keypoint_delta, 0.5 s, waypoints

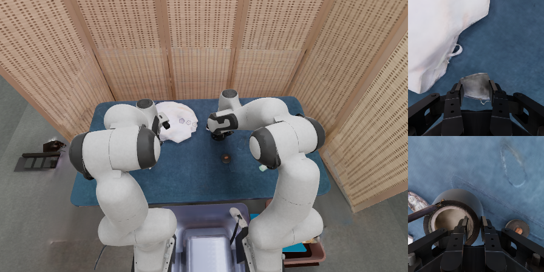R 135 1064 711, 1 100 1, 62 0 -78, 18. L -235 1058 640, -1 100 1, 61 2 -79, 35. Camera 1166, 2 84 54, 100 -2 0

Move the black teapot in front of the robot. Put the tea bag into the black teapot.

R500488497508500482486500510 L501485494481498525523500469
